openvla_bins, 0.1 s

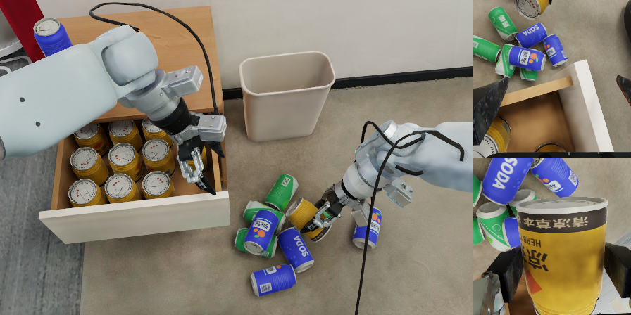R 167 151 993, -52 56 64, -40 51 -76, 65. L -35 34 838, 46 63 62, -14 74 -66, 95. Camera 1193, 0 -51 -86

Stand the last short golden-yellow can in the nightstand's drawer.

121 124 119 129 117 126 59 134 129 128 124 129 120 240
